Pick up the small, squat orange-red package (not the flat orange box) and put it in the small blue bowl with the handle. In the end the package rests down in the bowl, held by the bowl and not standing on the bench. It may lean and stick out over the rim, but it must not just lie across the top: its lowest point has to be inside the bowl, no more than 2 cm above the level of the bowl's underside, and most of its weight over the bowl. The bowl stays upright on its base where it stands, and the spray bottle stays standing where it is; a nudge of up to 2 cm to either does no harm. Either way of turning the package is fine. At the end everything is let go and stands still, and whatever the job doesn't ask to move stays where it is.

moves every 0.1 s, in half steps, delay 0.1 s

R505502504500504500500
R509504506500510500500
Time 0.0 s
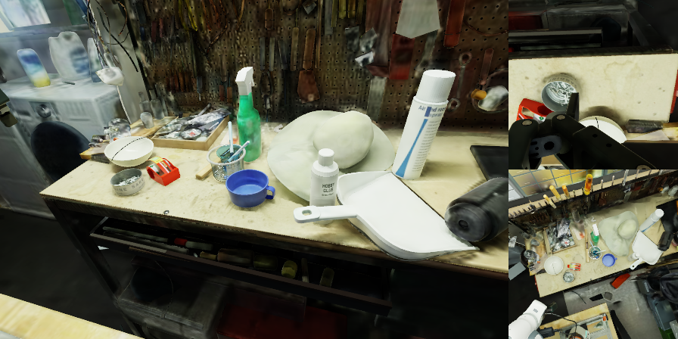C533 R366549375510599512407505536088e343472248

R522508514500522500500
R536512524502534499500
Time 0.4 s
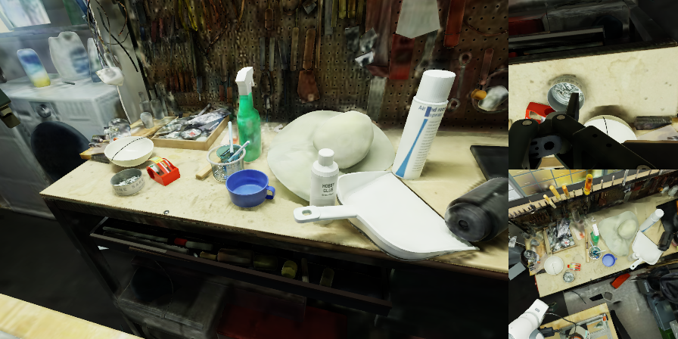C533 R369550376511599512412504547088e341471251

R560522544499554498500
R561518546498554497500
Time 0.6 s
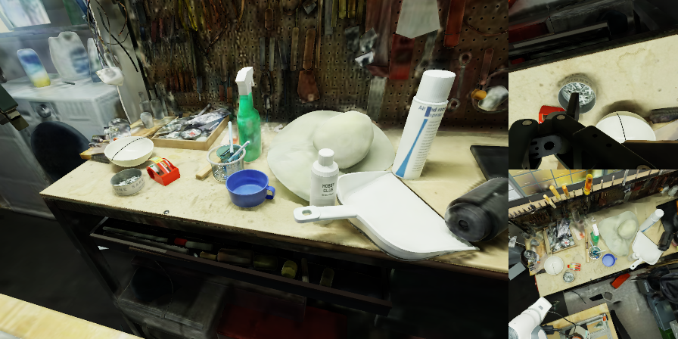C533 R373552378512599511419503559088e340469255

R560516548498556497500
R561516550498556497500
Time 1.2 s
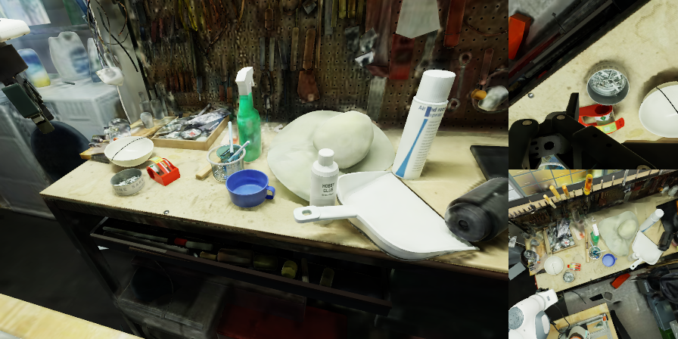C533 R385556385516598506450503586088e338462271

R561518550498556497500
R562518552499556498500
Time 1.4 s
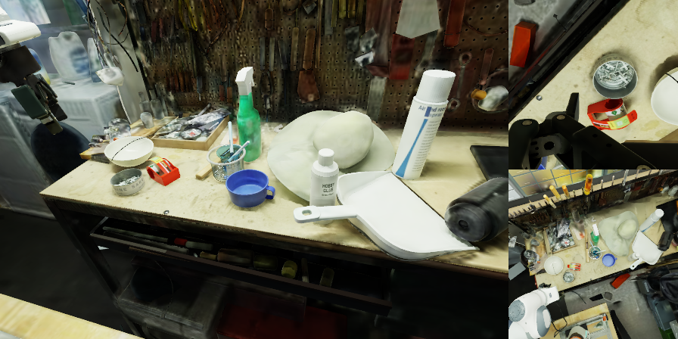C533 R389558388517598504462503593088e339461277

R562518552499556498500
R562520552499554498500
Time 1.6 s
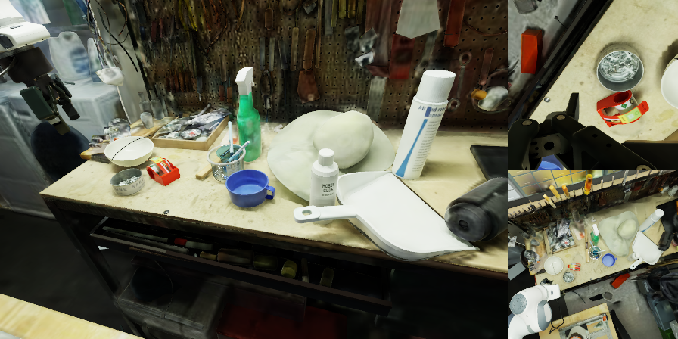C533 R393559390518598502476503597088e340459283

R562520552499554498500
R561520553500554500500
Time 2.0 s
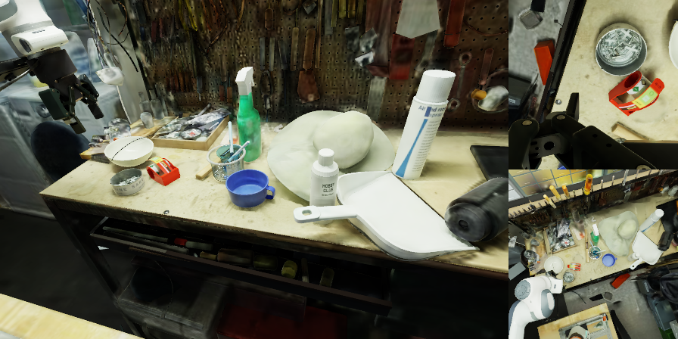C533 R401562396518598497503502600088e346457293

R562522552500556500500
R562522552500556500500
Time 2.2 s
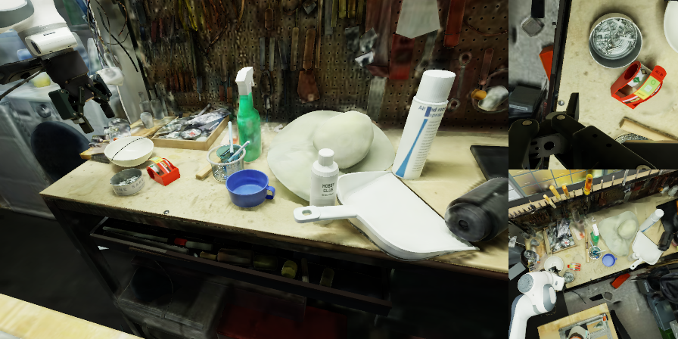C533 R405563398518598496516501599088e350457298

R561522550499556498500
R560522548497556499500
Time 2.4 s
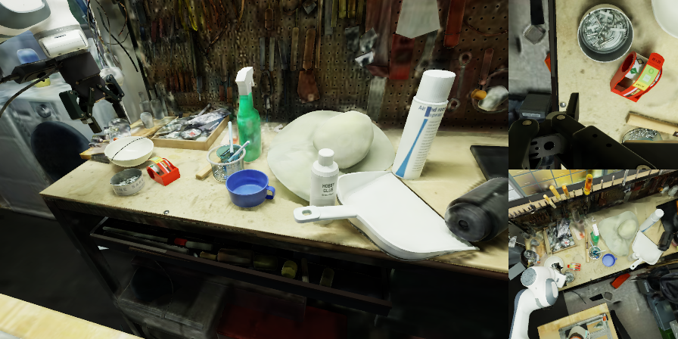C533 R410565401518598494530500595088e354457303

R558528545497556499500
R554530540497552502500
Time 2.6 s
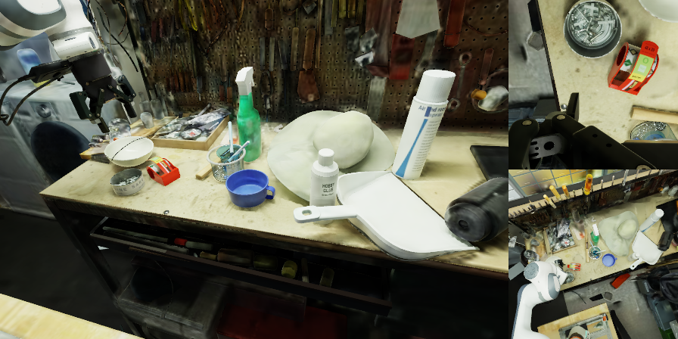C533 R414567404517598492543499590088e359458307

R543526531497540502500
R534528525497530502500
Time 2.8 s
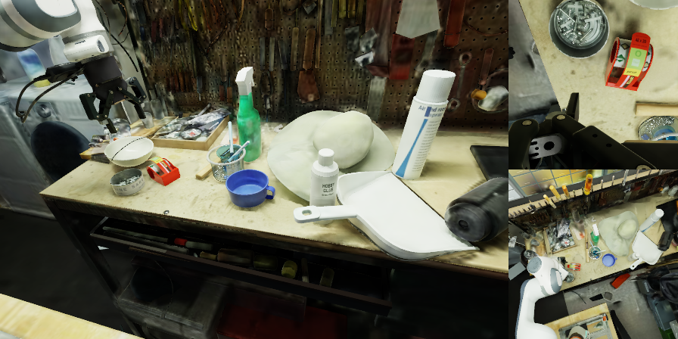C533 R417569406516598491553499585088e363458310

R527526518496524501500
R524526513497520499500
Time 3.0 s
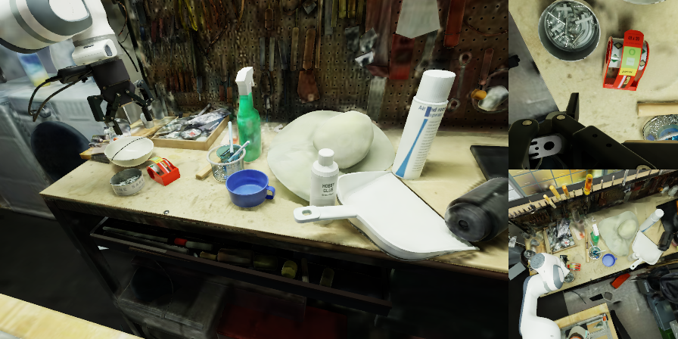C533 R419571407515598490558500582088e366459313

R521522510497518499500
R520520508497516499500
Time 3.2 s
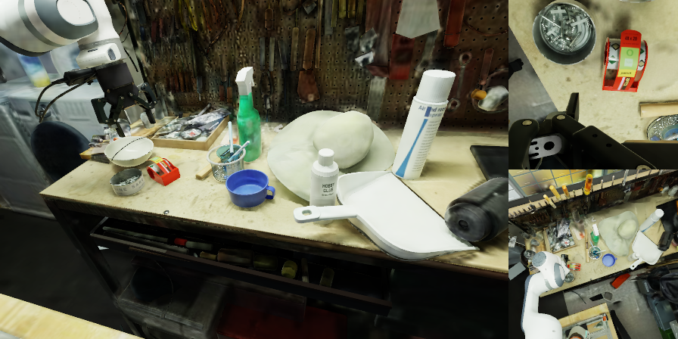C533 R419573408514598489561500579088e368460314

R518512509497512499500
R517512507497508499500
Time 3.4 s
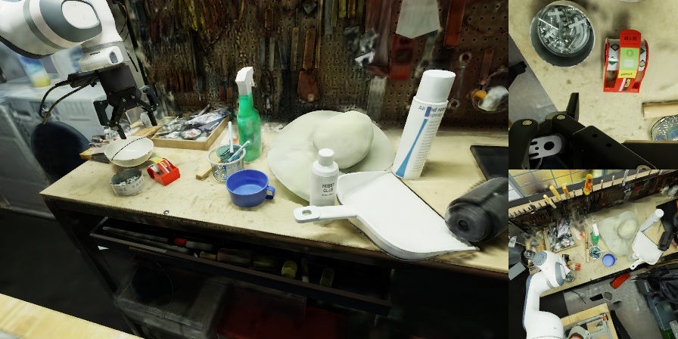C533 R420574408514598488564500577088e369460315

R516514506499508498500
R517516503499508498500
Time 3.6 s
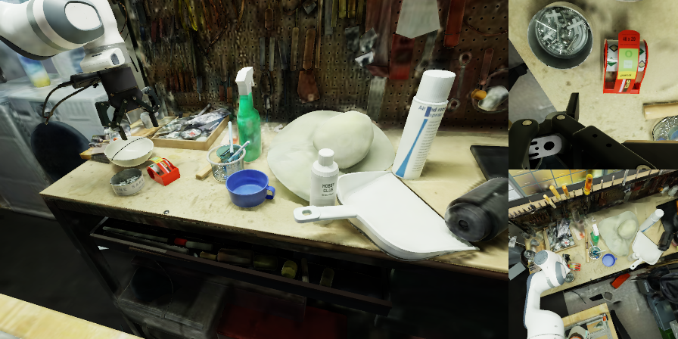C533 R420575408513598488565501576088e370460316

R517516503499506498500
R516512506
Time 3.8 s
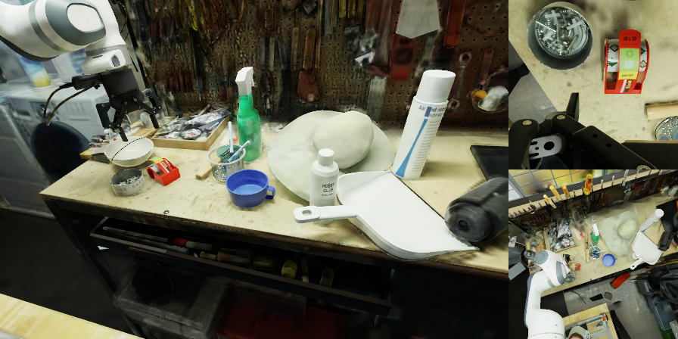C533 R420576408513598487566501575088e370461316

R515508507
R513504508
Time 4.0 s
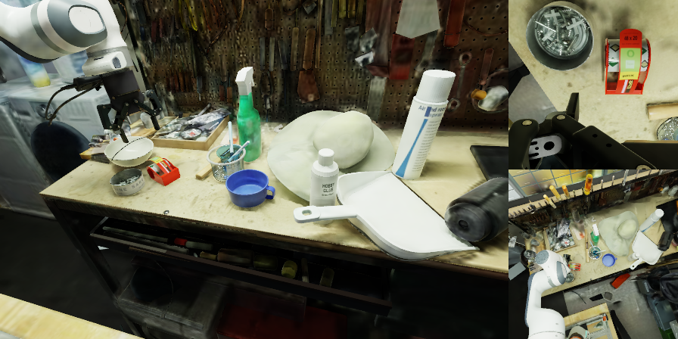C533 R420577407513598487566501575088e371461316

R513502508
R513502508
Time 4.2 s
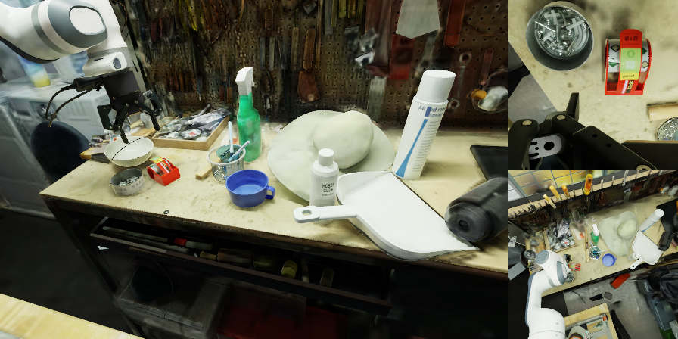C533 R421577408513598487566501575088e371461317

R512502506
R509502506
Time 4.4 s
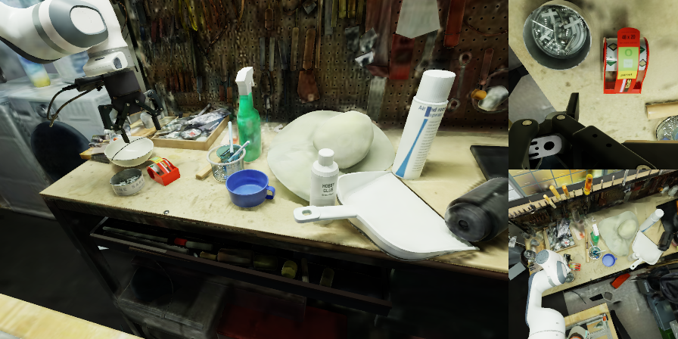C533 R421577408514598487567500575088e371461317

R505502504
hold
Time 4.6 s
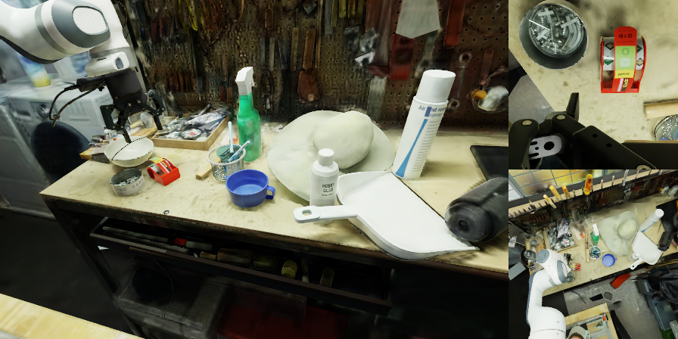C533 R422577408514598487567500574088e372461317

hold
hold
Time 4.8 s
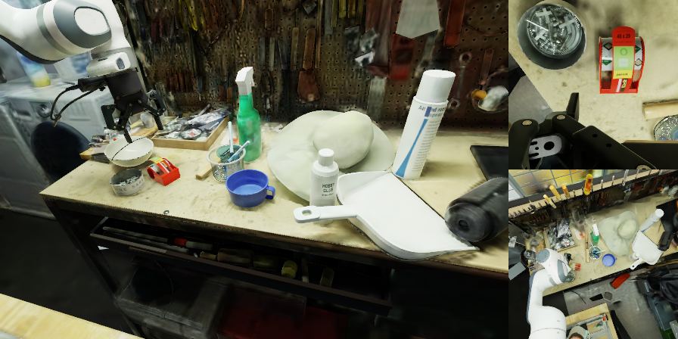C533 R422577409514598487567501574088e372461317

hold
hold
R500508500500498500482
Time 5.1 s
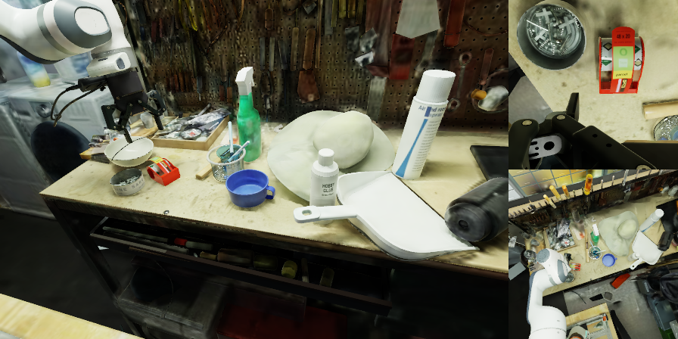C533 R422577409514598487567500574088e372461318

R502516499500498500482
R507544500500496500485
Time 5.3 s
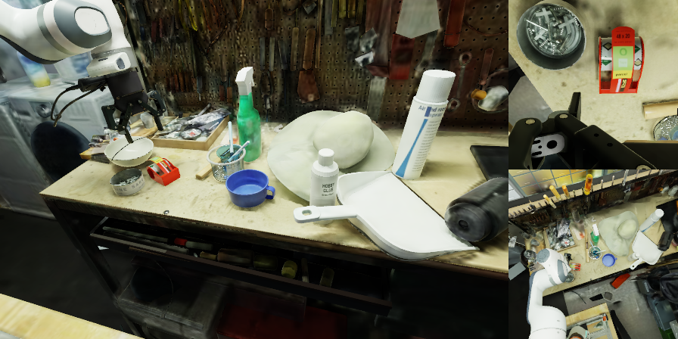C533 R422578409514598487567500575075e373462318

R511570498500494500495
R511586495500494500500
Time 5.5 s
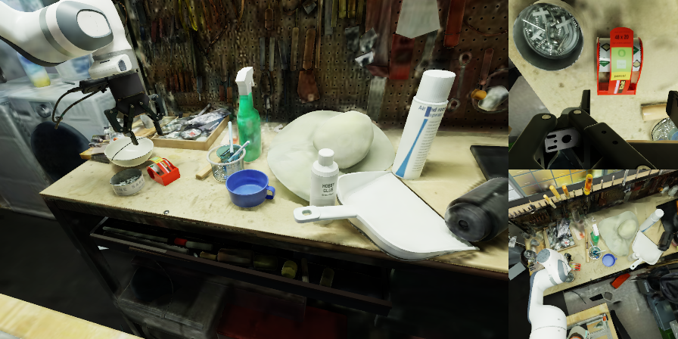C533 R423581409515598488565500576070e374462319

R510586493
R507574493499496503500
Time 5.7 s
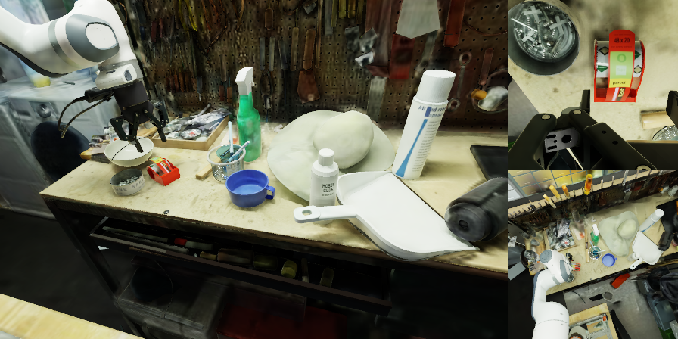C533 R425588409515598488564500576070e377464321

R505558494
R503544493
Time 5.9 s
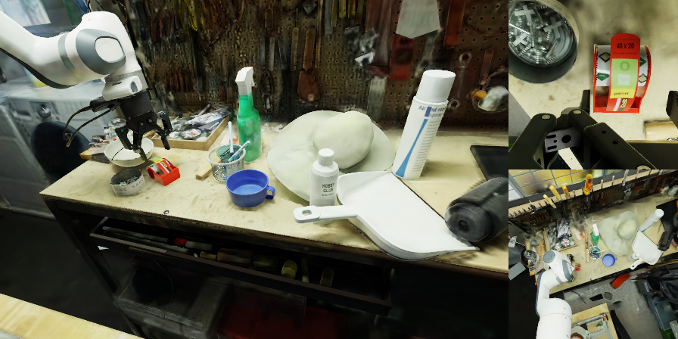C533 R425593409514598487564501577070e380465323

R501536494
R500528493
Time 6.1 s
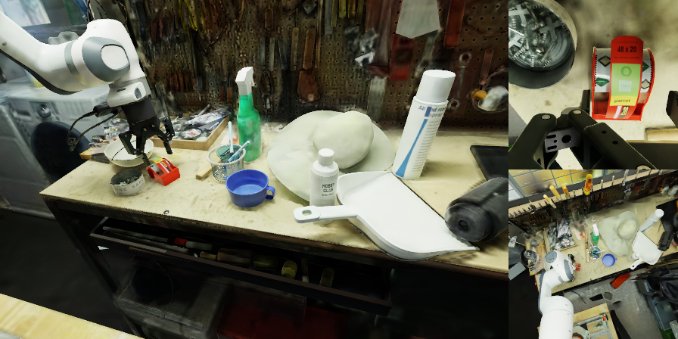C533 R426596408514598487564501577070e381466324

R498524494
R497518492
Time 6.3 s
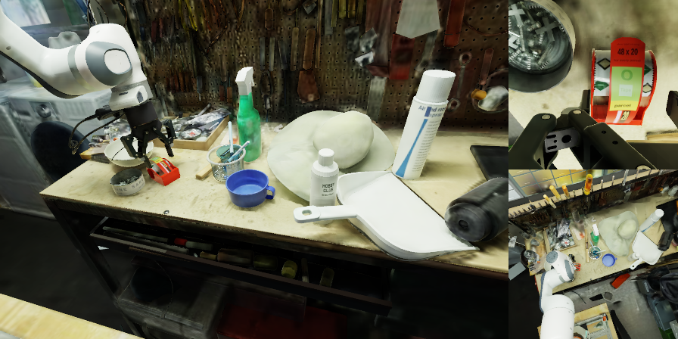C533 R426597408513598487564501577070e382467325

R497518492
R497518492
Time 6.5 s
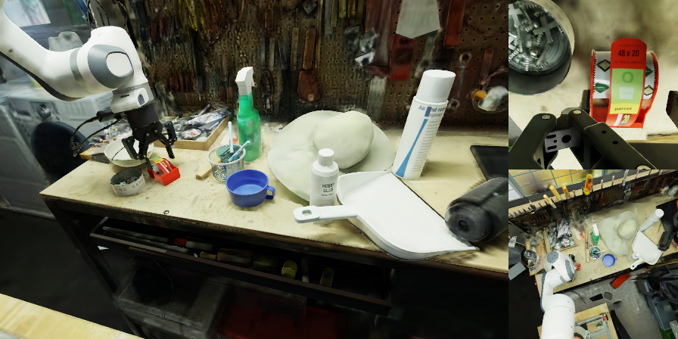C533 R427598408513598487564501577070e383467325

R497520492
R495518493
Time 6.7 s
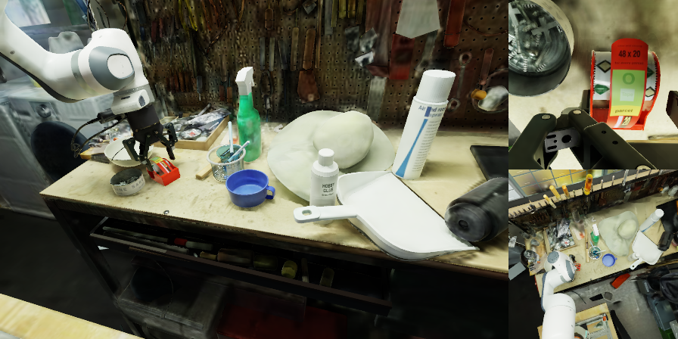C533 R427599408513598488564501577070e383467326

R494512495
R494508495
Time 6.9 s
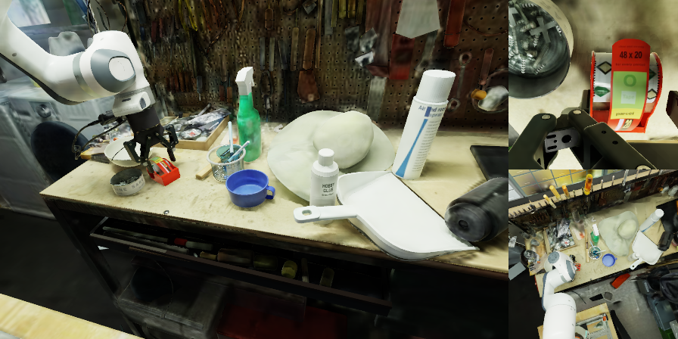C533 R427601408513598487564501577070e384468326

R494504495
R494502495
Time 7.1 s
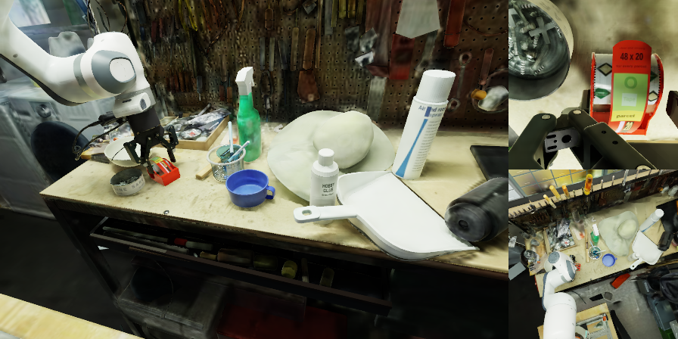C533 R427601408513598488564501577070e384468326

R494502495
R494502495
R495500496
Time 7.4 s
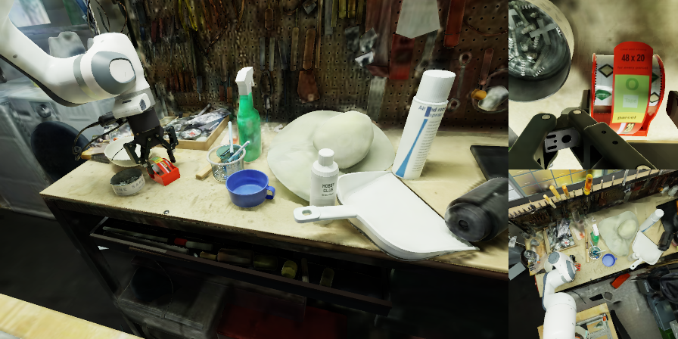C533 R426601408513598488564501577070e384468326

R498498497
R501496497
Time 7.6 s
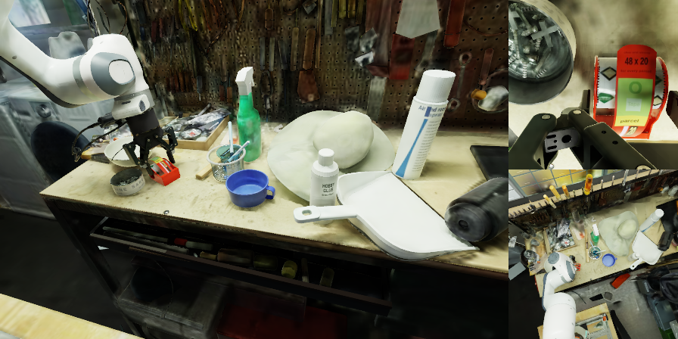C533 R426602408513598488563501577070e384468326

R501494497
R501494497
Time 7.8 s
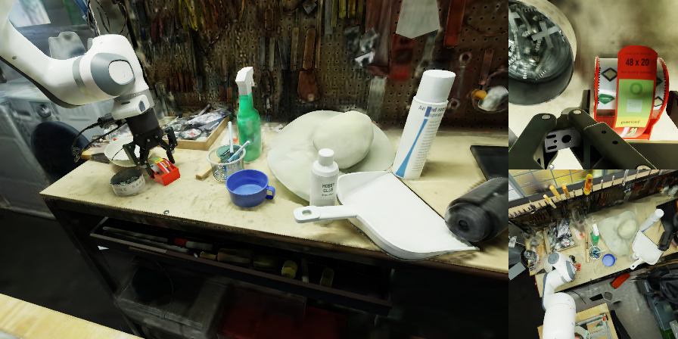C533 R426602408514598488564501577070e383468326

R501494497
R501496497
R501496497
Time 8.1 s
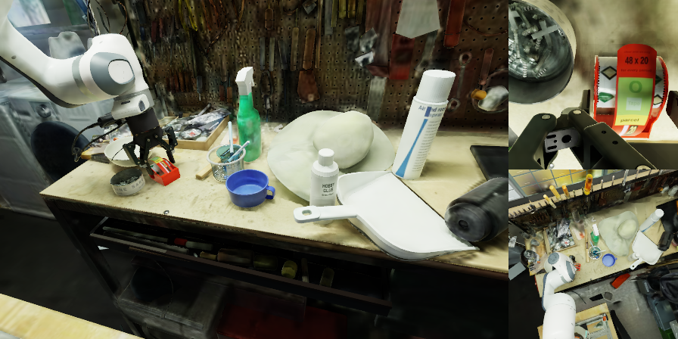C533 R426601407514598488564501577070e383468326

hold
hold
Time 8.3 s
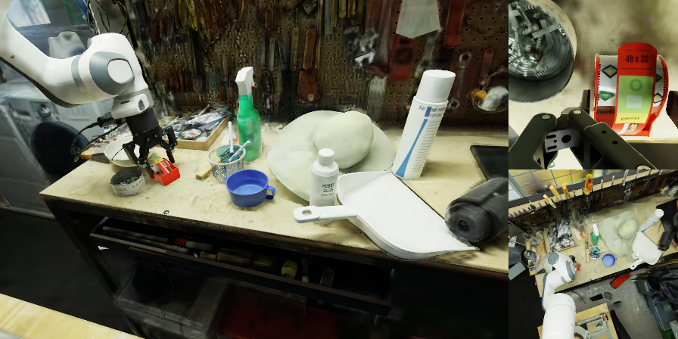C533 R426601407514598488564501577070e383467326

hold
hold
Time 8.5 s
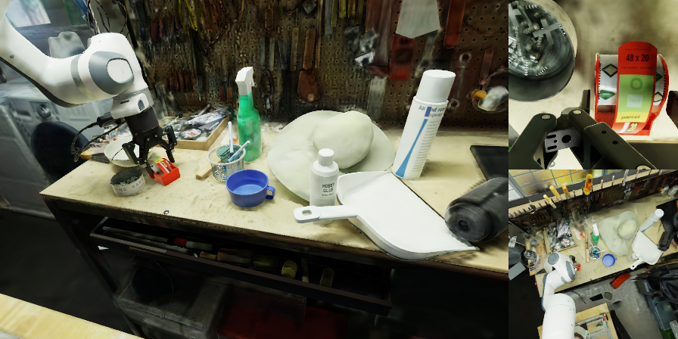C533 R426601407514598488564501577070e383467326

hold
R500500500500500500460
R500500500500500500460
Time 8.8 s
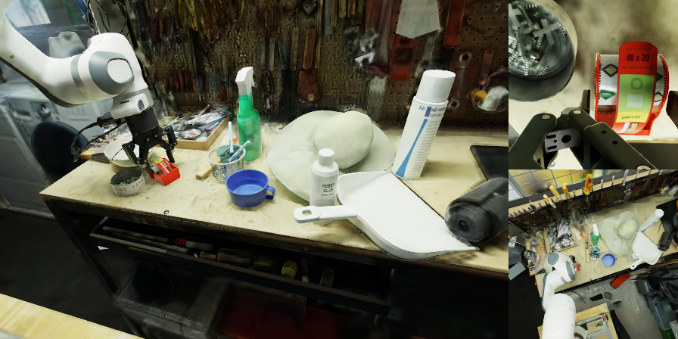C533 R426601407514598488564501577067e383467326

R500500500500500500460
R500500500500500500460
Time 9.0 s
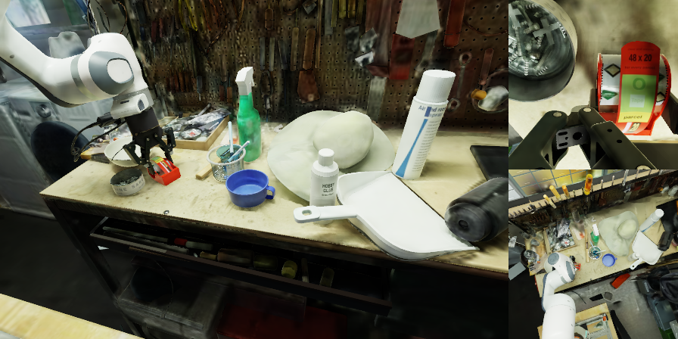C533 R426601407514598488564501577056e383467326

R500500500500500500460
R500500500500500500460
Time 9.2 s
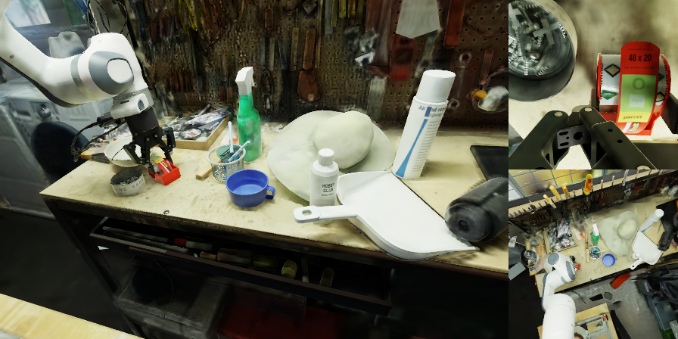C533 R426601407514598488564501577056e383467326

R498488501500500500460
R498478501
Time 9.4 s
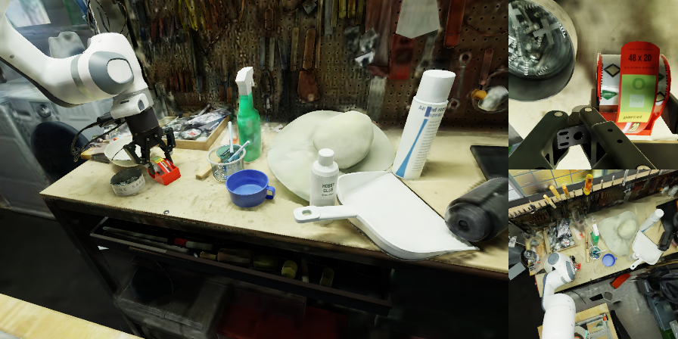C533 R426601407514598488564500577056e383467326

R498448501
R497420499
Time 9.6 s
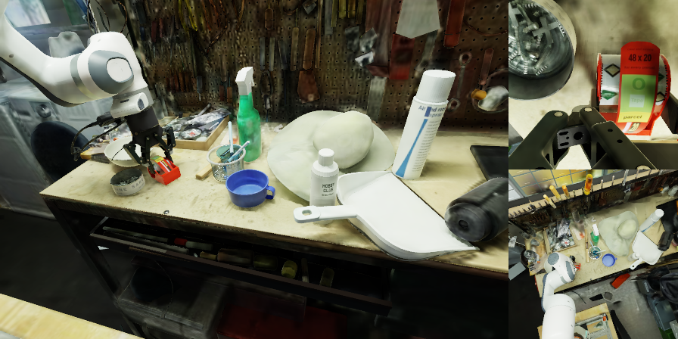C533 R427599408515598488564499577056e382467325

R506390488502500506490
R516370481504498509490
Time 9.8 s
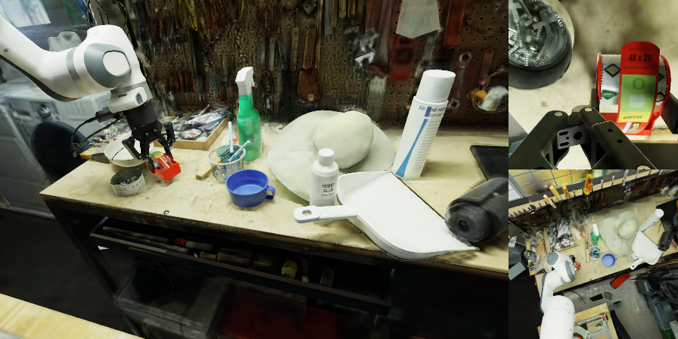C533 R427593407515598489564499577056e379465322

R539392466505498511490
R558424450506498513490
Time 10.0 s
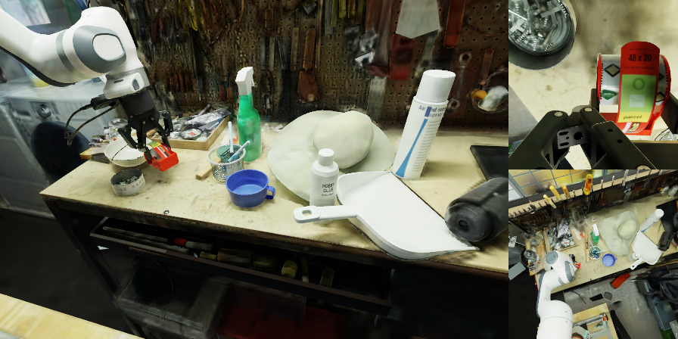C533 R429584406514599491564498577056e375462318

R570456442506498515490
R572482438507498517490
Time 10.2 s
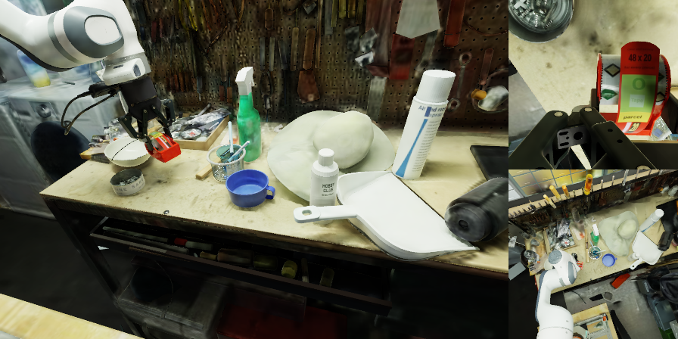C533 R435579402512599493564498577056e374461315

R570496439507498517490
R570498442507498517490
